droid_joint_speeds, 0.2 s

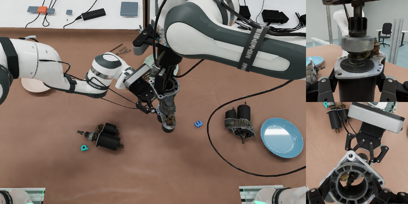R joints 18 11 34 -92 3 95 -14, 361 -66 373, -19 3 -98, 89 -42 -19, 80. L joints -6 55 -39 -92 -60 104 131, 342 -77 225, -70 -72 0, -72 70 0, 61. Camera -2 -4 951, 46 -3 -89, -1 -100 3

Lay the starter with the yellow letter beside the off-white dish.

[-0.01, 0.00, 0.01, -0.03, -0.01, 0.00, -0.09, 0.25, 0.00, 0.00, 0.00, 0.00, 0.00, 0.00, 0.00, 0.76]
